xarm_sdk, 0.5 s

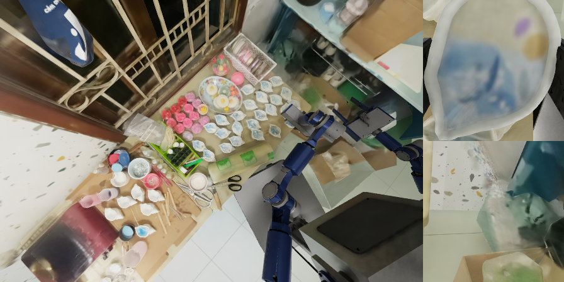R 387 -405 116, 92 -1 -39, 10 -96 27, 86. L 431 -142 92, 7 -27 -96, -95 -31 2, 55. Camera 423 316 913, 13 -7 -99, -45 -89 0
right.set_servo_cartesian([387.2, -405.3, 116.4, 145.5, -61.8, 37.4])
right.set_gripper_position(850)
left.set_servo_cartesian([430.7, -142.2, 91.6, 179.0, -16.5, -71.5])
left.set_gripper_position(539)

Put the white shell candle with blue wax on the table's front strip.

right.set_servo_cartesian([387.2, -405.2, 116.2, 145.3, -61.8, 37.6])
left.set_servo_cartesian([431.5, -141.7, 67.2, 179.1, -16.6, -71.7])
left.set_gripper_position(482)
